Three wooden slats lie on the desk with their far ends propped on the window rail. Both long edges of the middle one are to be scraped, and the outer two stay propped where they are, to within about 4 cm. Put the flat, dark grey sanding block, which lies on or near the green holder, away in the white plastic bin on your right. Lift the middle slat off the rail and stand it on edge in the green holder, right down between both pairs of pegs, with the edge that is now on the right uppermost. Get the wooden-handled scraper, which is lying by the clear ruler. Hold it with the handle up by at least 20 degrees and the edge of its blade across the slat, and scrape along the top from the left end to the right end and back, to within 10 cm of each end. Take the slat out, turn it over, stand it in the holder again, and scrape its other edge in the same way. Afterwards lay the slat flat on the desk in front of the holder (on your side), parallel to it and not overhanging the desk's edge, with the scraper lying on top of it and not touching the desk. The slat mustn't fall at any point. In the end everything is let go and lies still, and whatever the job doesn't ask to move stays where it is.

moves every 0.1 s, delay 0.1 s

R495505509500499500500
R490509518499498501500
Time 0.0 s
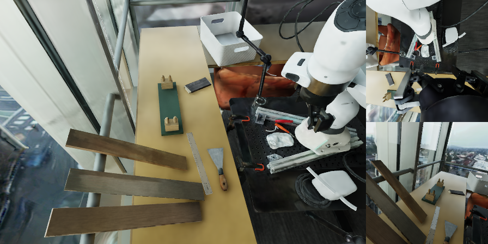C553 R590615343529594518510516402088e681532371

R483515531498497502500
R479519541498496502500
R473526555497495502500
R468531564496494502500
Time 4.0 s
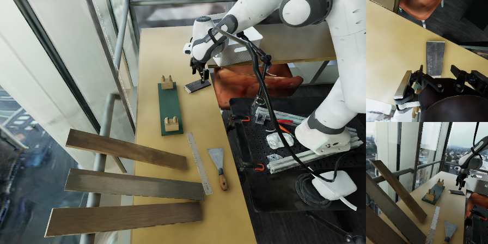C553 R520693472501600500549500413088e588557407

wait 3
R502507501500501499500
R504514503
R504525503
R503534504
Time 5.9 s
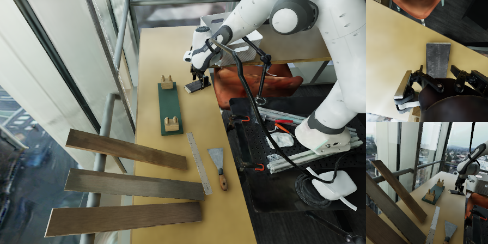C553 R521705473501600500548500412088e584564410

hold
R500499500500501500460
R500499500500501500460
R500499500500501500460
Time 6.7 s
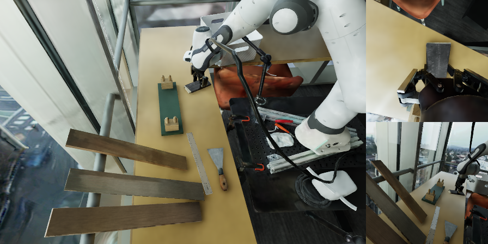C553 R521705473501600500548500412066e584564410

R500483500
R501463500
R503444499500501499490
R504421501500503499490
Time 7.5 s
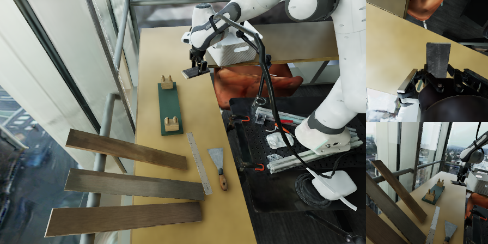C553 R518678477498600500544501410066e592552406

R509403512502522501490
R507406517502526501490
R504408521502528502490
R502409524502529502490
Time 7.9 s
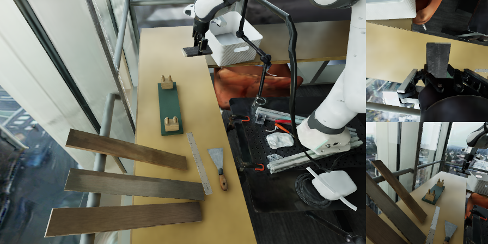C553 R518649482494600501524503403066e600542401

R501410525502530502490
R501410526503530502490
R500410527503531502490
R506412532503532502490
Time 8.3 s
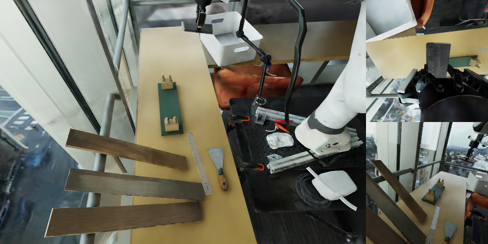C553 R517622490489599505496504400066e605539400

R512414536502534502490
R527424544502535501490
R539433551501536501490
R554452558501535501490
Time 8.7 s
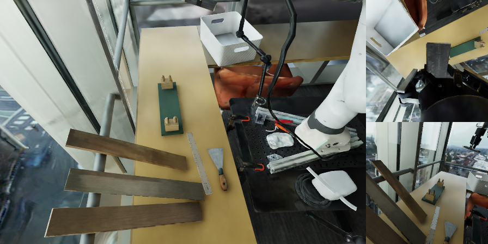C553 R520596499486599510465504407066e607538401

R563468561500534500490
R570485561500532500490
R572495559499530500490
R570506558497529502490
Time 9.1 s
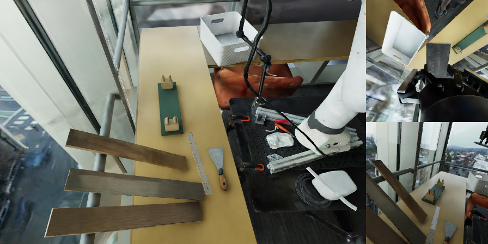C553 R540586516488598515437504422066e611538406

R568513557496529503490
R560528559493529506490
R553540560491529508490
R536557559489528511490
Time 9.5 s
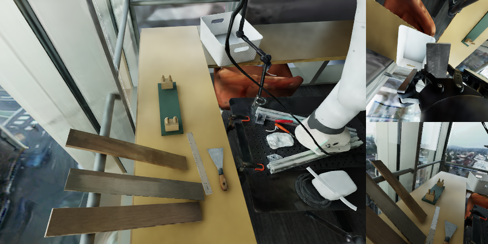C553 R560590532486598513419496442066e614542413

R524569557487527513490
R508578552486524515490
R497581549486522516490
R492581545488520516490
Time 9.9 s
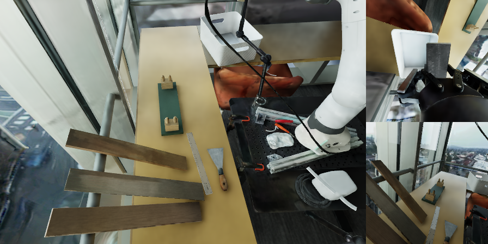C553 R569611546473596504410476465066e615552427

R490580542489518515490
R491577535492516512490
R492575530494513509490
R493571523496510506490
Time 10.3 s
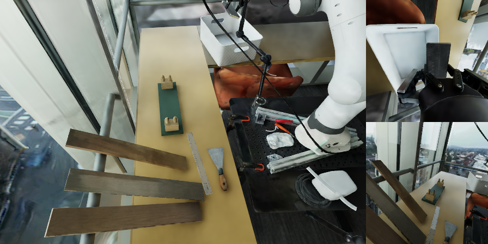C553 R567637555459591497411459482066e617568439

R493569518497508504490
R494566513499506502490
R496566511500504501490
R497566509
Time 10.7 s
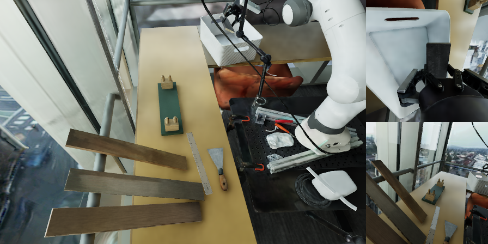C553 R566659559455589496411455489066e618580445

R498566508
R499565508
R499564508
R499556509
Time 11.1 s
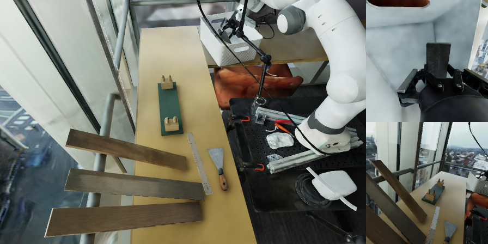C553 R566680558455589496411455491066e617590447

R499548509
R498537510
R498528510
R497519510
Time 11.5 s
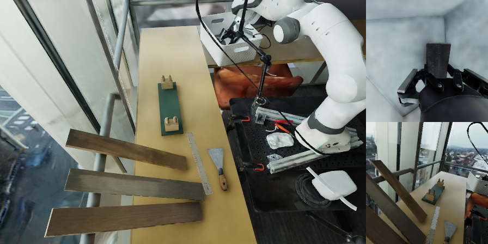C553 R566695558455589496411455491066e618600449

R497513509
R498507508
R498503508
R498500507
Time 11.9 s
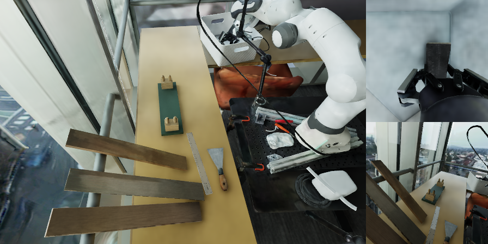C553 R566699559455589496411455490066e618605449

R498499506
R499500505
R499500505
R499501504
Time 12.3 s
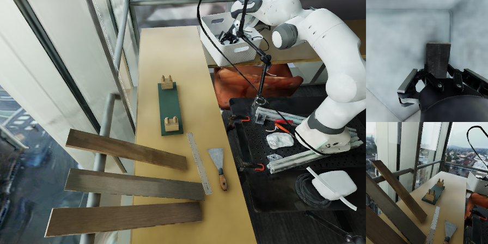C553 R566699560454589497412454490066e619606449

R499502503
R500502502
hold
hold
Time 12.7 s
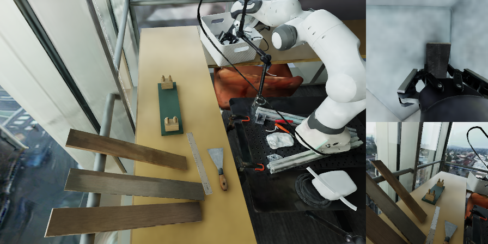C553 R566699560454589498412454490066e619607449

hold
hold
hold
hold
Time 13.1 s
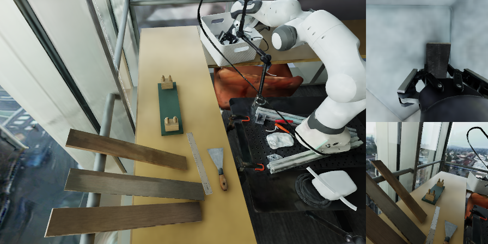C553 R565699561454589498412454490066e619608449

hold
R501499499500500499519
R501499499500500499519
R501499499500500499519
R500499499500500499513
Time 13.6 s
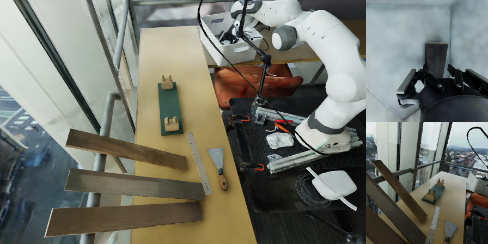C553 R565699561454589498412454490077e619608449

R500490498
R500481498
R501462498
R501446496
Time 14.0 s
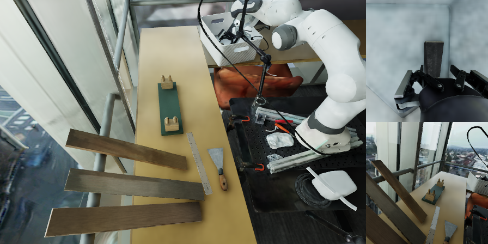C553 R565697562454589499412454490085e619606449

R502426493
R502412488497499499500
R504405485496499499500
R505403483496499498500
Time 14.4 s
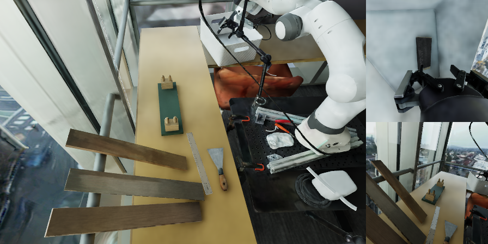C553 R564676565453588502412453489085e619594448

R507405481496499496500
R508408479497498495500
R508411474499497492500
R508412470502496489500
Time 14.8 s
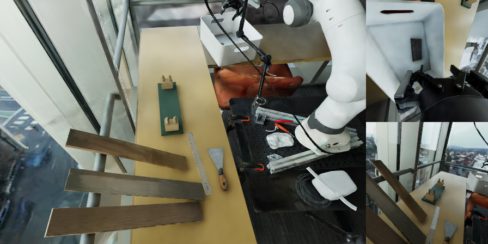C553 R565645563454589501412455489085e619579445

R509414462504495485500
R509415455505495483500
R509416448506494482500
R509417444507493481500
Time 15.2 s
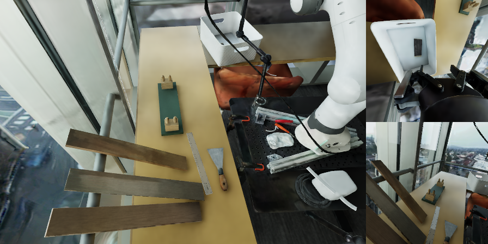C553 R565618557467594507407469481085e617564437

R500424438506491482500
R492430433506489483500
R474446429504487486500
R462459427503486488500
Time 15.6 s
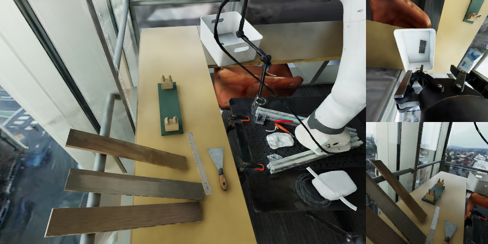C553 R562592543483597515405488470085e614549423

R449477429500485492500
R441491432499485494500
R437502434498485496500
R436509435498484497500
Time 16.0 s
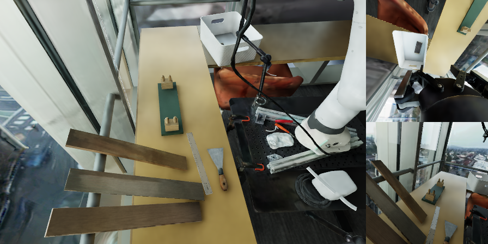C553 R544581524488598517410497456085e611542411

R439513431498484499500
R442514429498484500500
R450517423499484501500
R457519417499484501500
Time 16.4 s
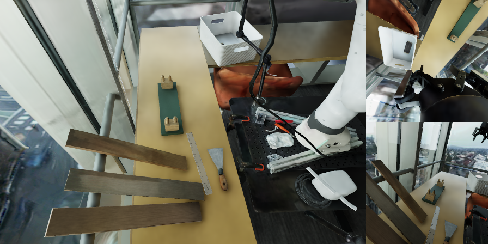C553 R522584506487598515418498443085e607540404

R468524411500485501500
R477528406500485502500
R487532402500485502500
R494535399500485502500
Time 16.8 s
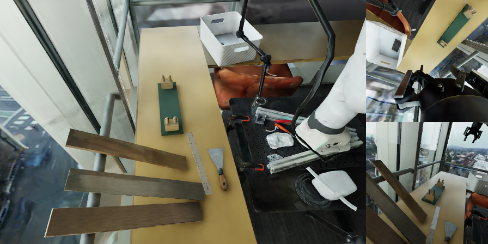C553 R507589483483597515427497431085e609535395

R499537398500486502500
R501538399500486503500
R502538400500486503500
R502538401501486503500
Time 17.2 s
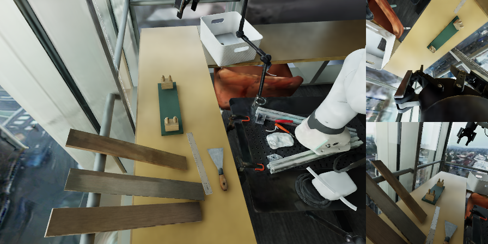C553 R500597455477597513438496422085e618529385

R502538403501486502500
R501538404501486502500
R500538405501486502500
R499537407502486503500
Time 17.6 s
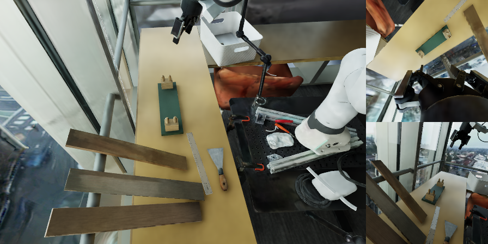C553 R495607427472596511449495414085e624526379

R498537409502487503500
R498537410502487502500
R498537411502487502500
R497536412502487502500
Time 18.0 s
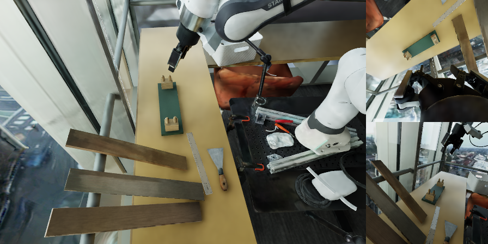C553 R490616399467594509462495408085e625525375

R495537413502487502500
R492539414502487502500
R490541414502486502500
R488542415502486501500
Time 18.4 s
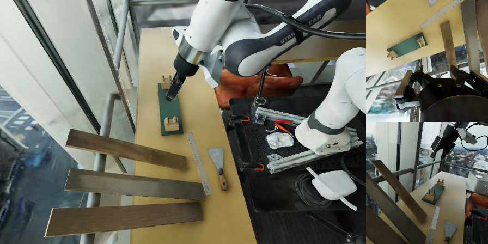C553 R487624371462593506475496403085e622526371

R487542415502487501500
R485542415502487501500
R482540414502487502500
R480540414502487502500
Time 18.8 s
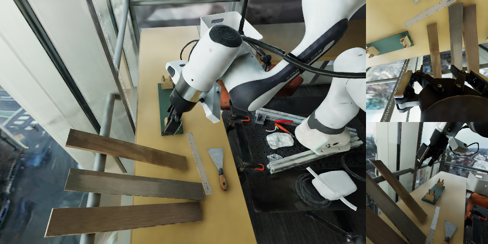C553 R483634345459591502488497401085e614529368

R476548418502488501500
R472555423502488501500
R466564440502491501500
R462571455502493501500
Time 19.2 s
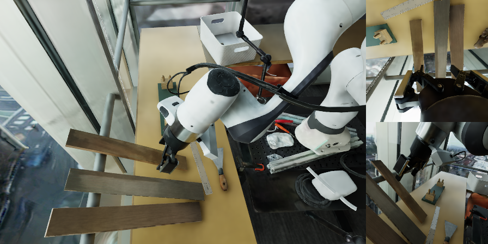C553 R478645320456590498500498400085e601536362

R463568475502495500500
R465563487502497500500
R472548494
R478535497
